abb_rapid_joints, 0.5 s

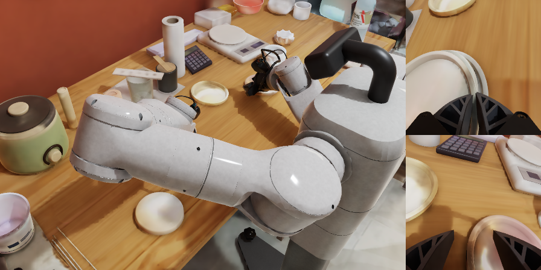R joints 85 94 -69 -124 -46 56 40, 447 -362 38, 76 -27 -59, -12 -95 27, 45. L joints 157 56 -135 -112 -79 16 2, 430 -9 43, 34 -53 -78, -94 -20 -27, 11. Camera -131 570 810, 47 -55 -69, -75 -66 1
T_ROB_R: MoveAbsJ [85.2,93.9,-68.9,-124.1,-46.3,56.1,40.3], vmax, fine, tool0;
T_ROB_R: g_MoveTo 44.7;
T_ROB_L: MoveAbsJ [157.3,56.0,-134.9,-112.1,-79.0,16.5,1.6], vmax, fine, tool0;
T_ROB_L: g_MoveTo 10.5;

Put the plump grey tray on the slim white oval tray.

T_ROB_R: g_MoveTo 44.5;
T_ROB_L: MoveAbsJ [157.2,56.1,-134.7,-111.9,-78.9,16.2,1.5], vmax, fine, tool0;
T_ROB_L: g_MoveTo 21.3;
